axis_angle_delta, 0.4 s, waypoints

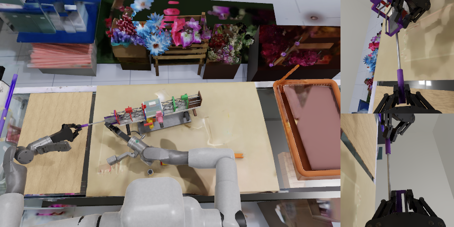R 434 251 113, 60 80 2, -1 -1 100, 20. L 434 394 95, 60 -68 -43, -68 -15 -72, 11. Camera 41 -40 1125, 40 -1 -92, -3 -100 -1

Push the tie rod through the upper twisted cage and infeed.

right position: 0.0 0.0 0.0; rotation: -0.57 0.14 0.81 0.1; gripper: 0.0
left position: 1.3 -5.7 -0.1; rotation: -0.31 0.95 0.07 0.1; gripper: 0.0
